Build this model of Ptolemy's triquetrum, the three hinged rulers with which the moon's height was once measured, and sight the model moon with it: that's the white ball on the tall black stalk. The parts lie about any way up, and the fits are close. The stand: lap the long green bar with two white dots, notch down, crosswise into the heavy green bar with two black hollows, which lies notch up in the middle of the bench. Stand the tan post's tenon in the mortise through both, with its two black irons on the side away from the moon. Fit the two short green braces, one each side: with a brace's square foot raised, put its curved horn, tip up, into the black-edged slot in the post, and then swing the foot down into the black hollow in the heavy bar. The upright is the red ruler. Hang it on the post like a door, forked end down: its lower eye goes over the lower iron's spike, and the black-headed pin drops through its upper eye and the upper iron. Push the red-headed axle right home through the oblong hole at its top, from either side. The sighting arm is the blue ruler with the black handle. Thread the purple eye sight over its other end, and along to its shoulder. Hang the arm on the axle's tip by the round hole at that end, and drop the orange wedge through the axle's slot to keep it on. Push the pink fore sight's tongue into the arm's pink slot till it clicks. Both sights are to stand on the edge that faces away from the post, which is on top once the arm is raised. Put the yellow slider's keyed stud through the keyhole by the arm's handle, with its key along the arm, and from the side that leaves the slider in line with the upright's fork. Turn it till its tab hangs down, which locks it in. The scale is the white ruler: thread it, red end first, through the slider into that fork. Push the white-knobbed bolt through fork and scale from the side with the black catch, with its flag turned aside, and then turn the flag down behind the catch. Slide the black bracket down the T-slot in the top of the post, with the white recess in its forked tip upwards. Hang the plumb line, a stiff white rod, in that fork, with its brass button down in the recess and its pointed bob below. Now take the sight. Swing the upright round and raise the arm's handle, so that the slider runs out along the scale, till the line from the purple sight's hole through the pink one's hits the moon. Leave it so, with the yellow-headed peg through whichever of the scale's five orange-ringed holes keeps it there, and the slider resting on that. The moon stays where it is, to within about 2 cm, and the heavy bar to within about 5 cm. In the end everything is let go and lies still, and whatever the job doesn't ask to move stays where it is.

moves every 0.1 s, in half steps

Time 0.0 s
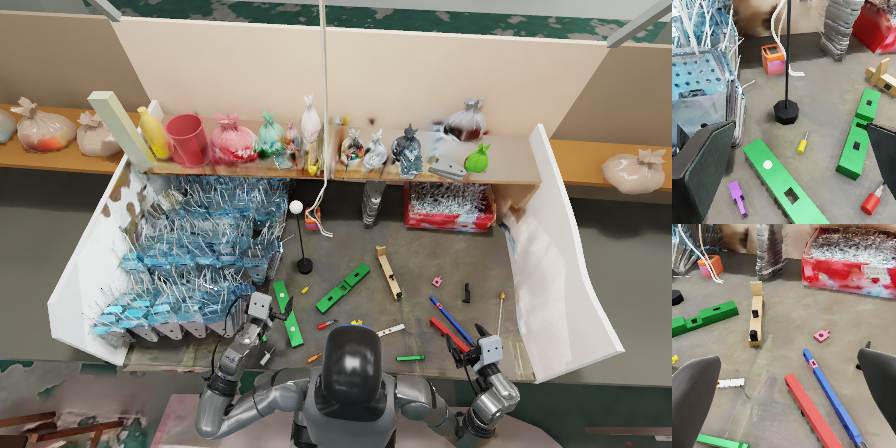C557 R583729320472526593596503528082e581748260 L462732345531530590595499468082e433728267

Le502526516
Le503550531
L501506498e507560540
L501514496492500502500
L501516496492500502500
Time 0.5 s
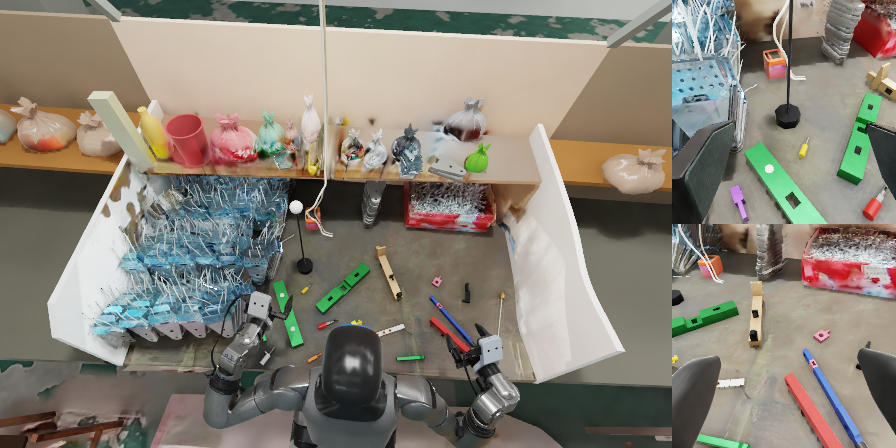C557 R583729320472526593596503528082e581748260 L462731346530529591595500468082e434737273

L501510496
hold
hold
hold
hold
R497504508498498499474 L507504504502506501484
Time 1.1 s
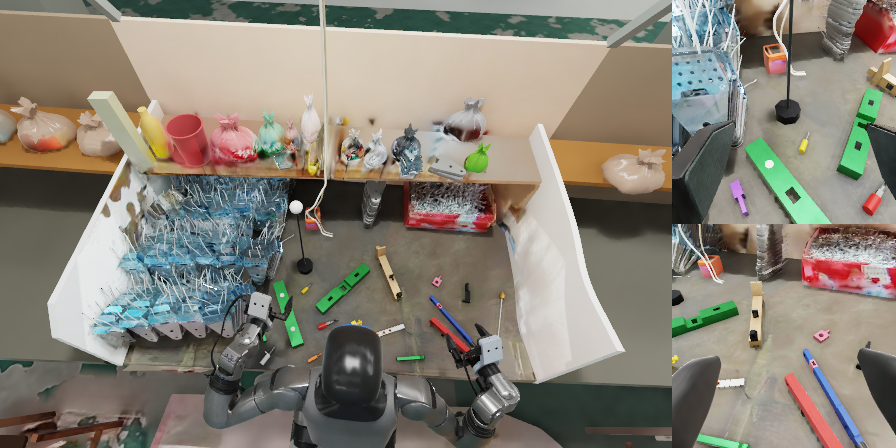C557 R583729320472526593596503528076e581748261 L462732345531530590595499468078e434737273

R495510516496498499474 L511506509502512504484
R487522537491494496486 L519516522504522512491
R482534553486492496500 L522522532505528518500
R471548577478490493500e521490540 L532534538509540530500
R464560591474490492500e524488554 L538542540512548537500
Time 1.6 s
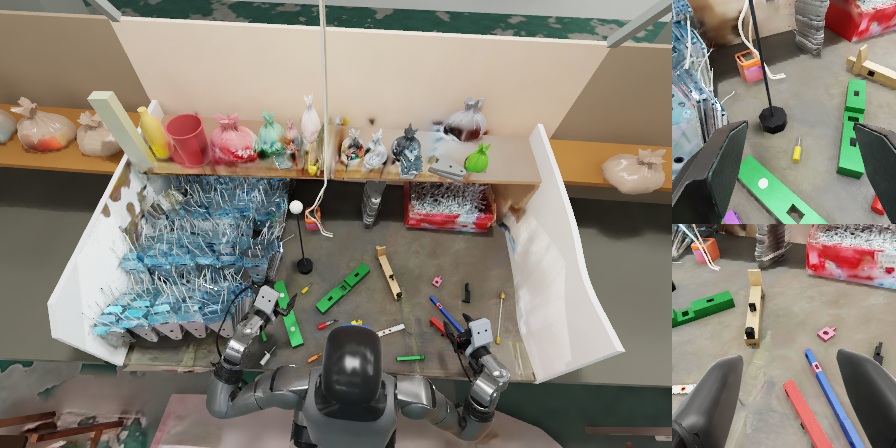C557 R581734329471533590595502530056e583747266 L467735350545530584587508451066e433739278

R449568596470486495500 L539548535513552545500
R450572594468490493500 L538550530515554550500
R451572585468492491500 L533548522515554553500
R453570579466496490500 L531548515515554553500
R456566574467500488500 L523548508514552555500
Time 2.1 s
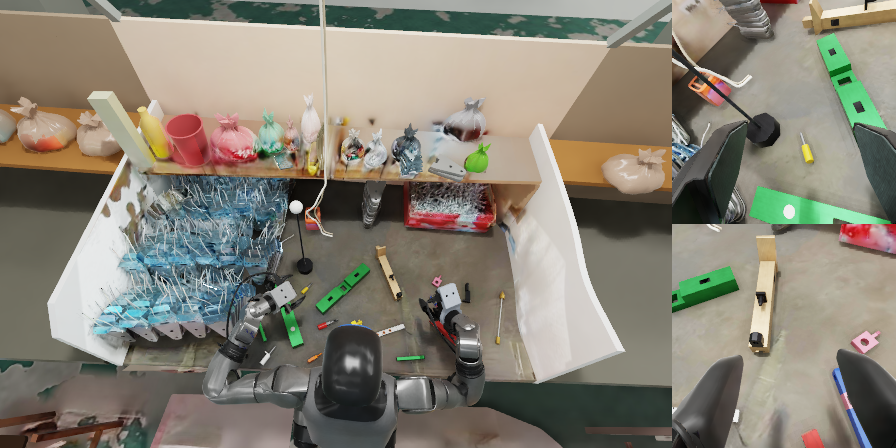C557 R568749352466554577593505538056e585745287 L475746356564545563548541422066e431733287

R456564570468502486500 L518548502513552557500
R454564563468502486500 L513546499511552555500
R449558560470502487500 L507544497510552557500
R448550554472502488500 L501544496509550559500
R451544549473504487500 L494546494508548560500
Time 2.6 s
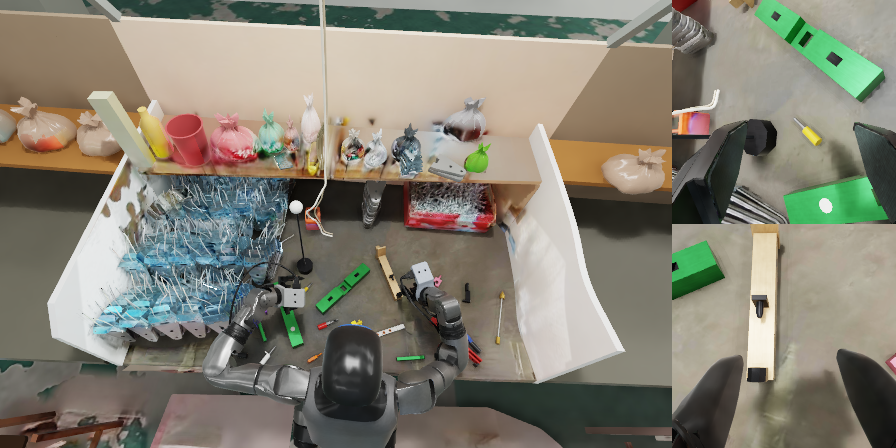C557 R558761367474573564594504534056e579741306 L478755357561567542494556418066e432727296

R458534542477506487500 L488546492506546559500
R461526537480506487500 L484544492505546561500
R470516528485504490500 L478538493504546563500
R475510524491504492500 L474534495506546564500
R482500519496502495500 L466528494506544564500
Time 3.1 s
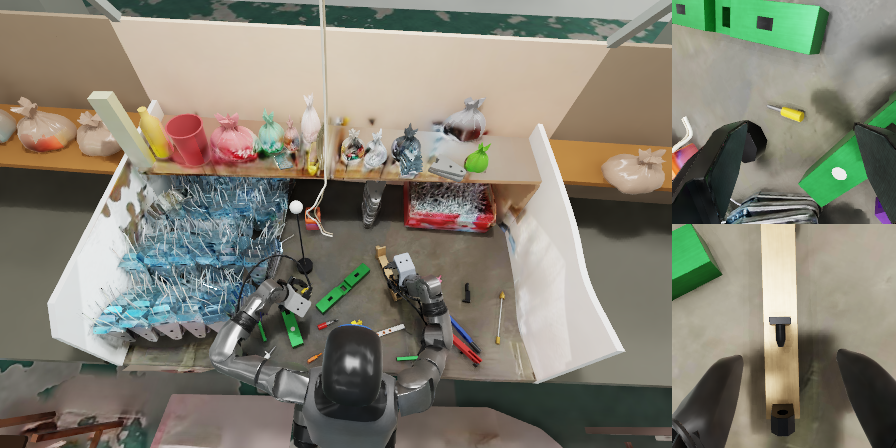C557 R551768372482583553595501530056e571738316 L475763355541587528448547429066e434726303

R488492518501502496500 L460524495505542565500
R495484516 L459514497505540561500
R494482513506500499500e509478504 L458508498505538558500
R494478513507498500500e516474501 L458502498505532551500
R486478510507496504500 L461498501505528544500e503476509
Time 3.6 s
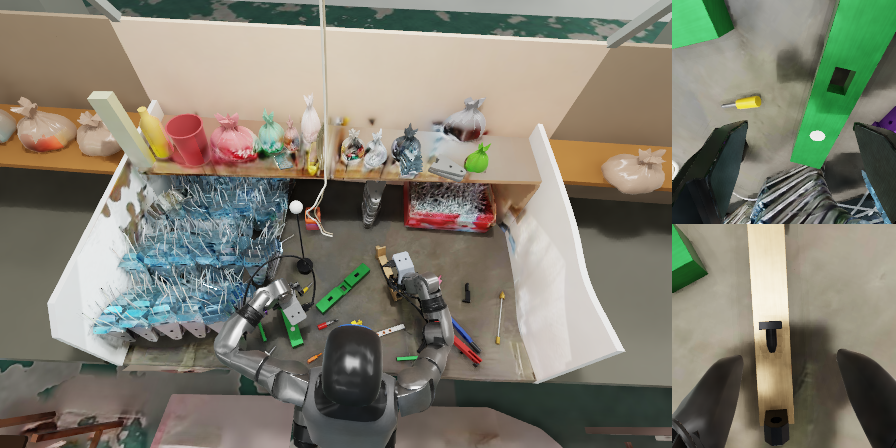C557 R552770373487585551596498527056e571736317 L467767353507598521414516451066e436726308

R482480509507496504500 L467494502504522534500e500472507
R490476512508498503500 L471494500503518528500
R492476512509498501500 L481498500501514520500
R491476511509498501500e512476501 L486492503503510514500
R491476511508498503500e512476501 L493490507504504508500
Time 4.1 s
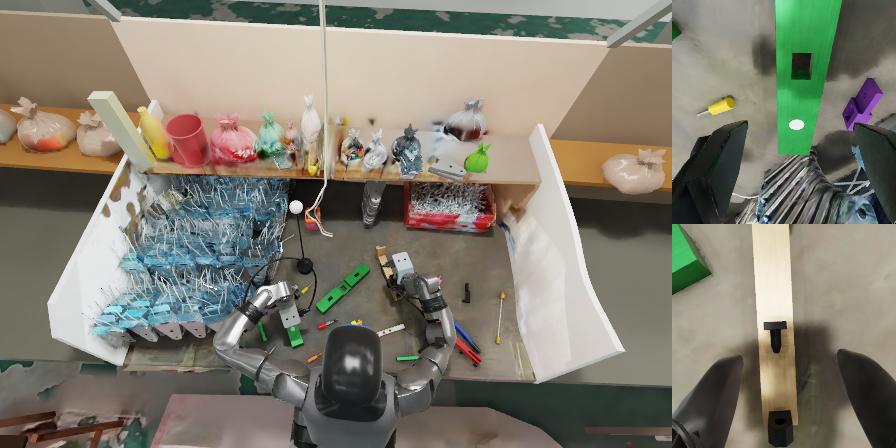C557 R552770373487585551596498528056e572735316 L461767352491597521407499463066e436722309

R486478510505496503500 L497490508505502503500e500486500
R483482511505496503500 L499488509505500503500e500486500
R488478511508496503500 L498490506
R488476511508498503500 L499494504
R488476511508498503500 L501492506
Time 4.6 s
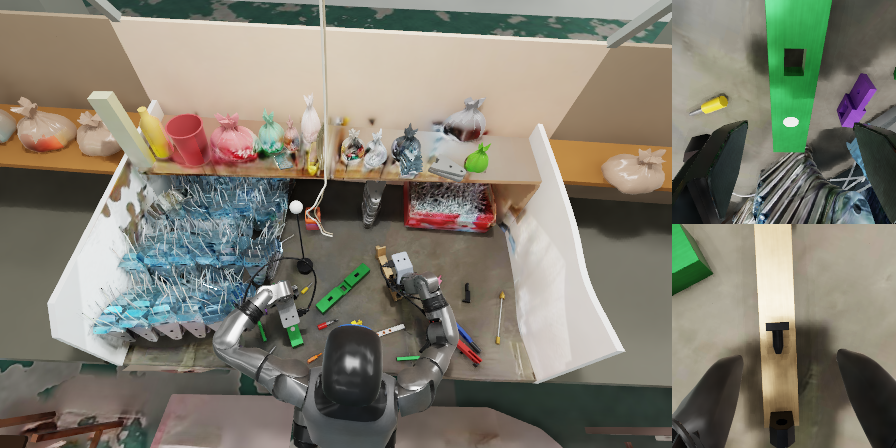C557 R551770373486585551596498528056e573733316 L460767353488597521407497463066e436721309

R489478509507498504500 L503490507
R491478511507498504500 L503490507
R491478511508498503500 L503490507
R492478512508498503500 L503490507
R492476512508498503500 L503490507
R492476512508498503500 L503490507
R492476512508498503500 L503490507
R492476512508498503500 L503490507
R493476510508498503500 L501492506
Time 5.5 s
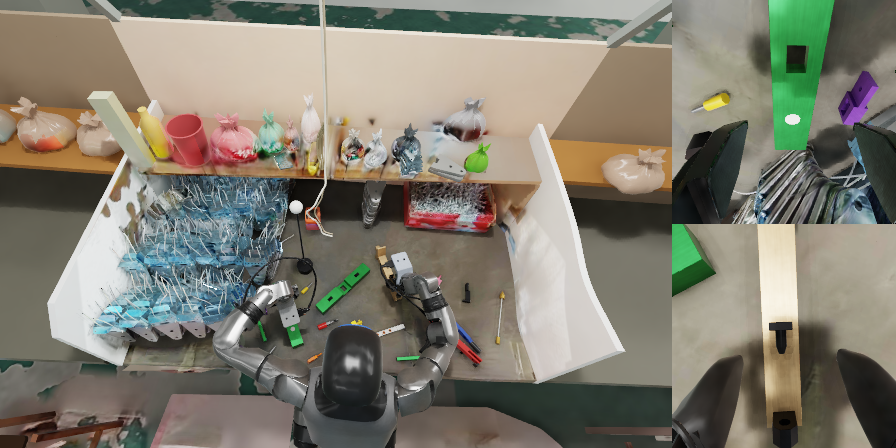C557 R551770373486585550596499529056e573733316 L461766353489597522407497463066e437721309

R492476512508498503500 L499494504
R492476512508498503500 L501496503
R492478512509498501500 L501496503
R492476512509498501500 L499496502
R492476512508498503500 L501496503
R492478512508498503500
R492478512508498503500
R494476513508498503500
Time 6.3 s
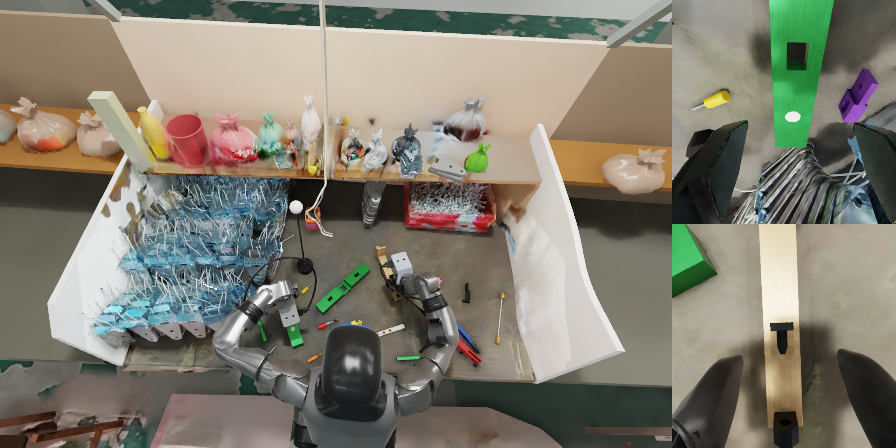C557 R551770373485585551596500529056e573733316 L461766353488597522407497463066e436721309

R493478510506498502500
R495478511507500500500
R495476511507500500500
R492476512508498503500
R490476512507498504500
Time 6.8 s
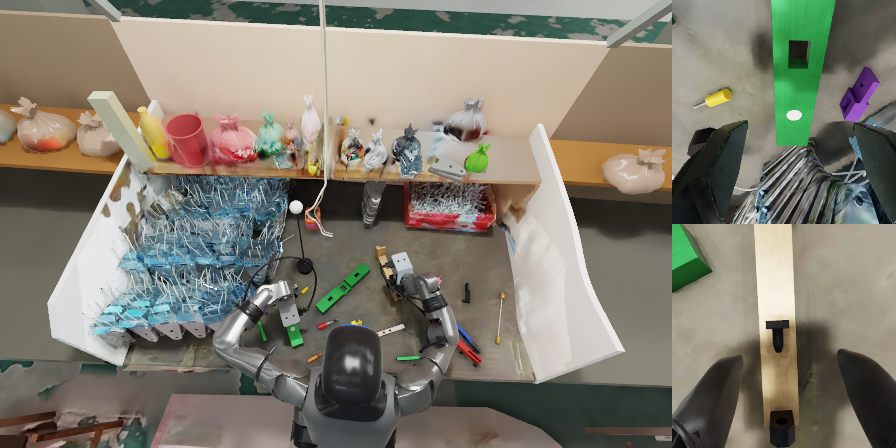C557 R551770373487585550596498528056e573733316 L461766354489597523407498463066e437721309

R490474512508498503500
R492474512508498503500
R490474512508498503500
R490474512508498503500
R488480518509496504500 L498512503
R483484525511496505500 L497524505
